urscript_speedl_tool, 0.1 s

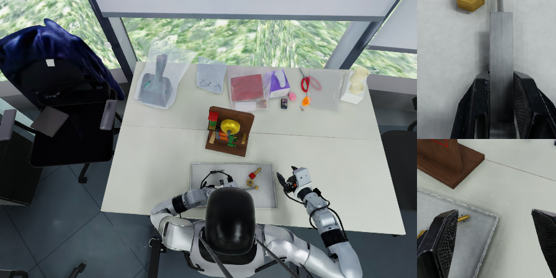R 287 892 269, -33 46 82, 93 0 37, 60. L 99 1020 211, 68 71 18, 27 -1 -96, 17. Camera 1038, -1 91 41, 100 1 0

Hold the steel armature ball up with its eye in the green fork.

speedl(in_tool([0.000, 0.000, 0.000, 0.00, 0.00, 0.00]), a=5) # right
rq_move(72) # right
speedl(in_tool([0.064, -0.002, -0.061, 0.00, 0.06, 0.00]), a=5) # left
rq_move(248) # left
